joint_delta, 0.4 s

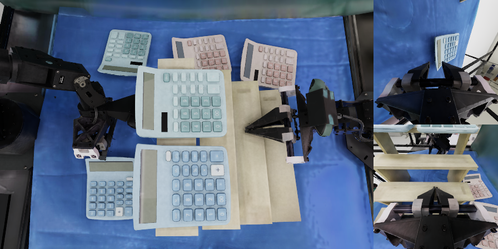R joints 2 -12 68 3 -30 -1, -17 -116 129, -2 92 -40, 100 3 1, 0. L joints 13 -5 50 -37 59 38, -51 224 66, -51 1 -86, -86 3 51, 36. Camera -142 5 680, 24 4 -97, 1 -100 -4

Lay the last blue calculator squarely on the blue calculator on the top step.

R504501501501509500500 L516529493464505521499
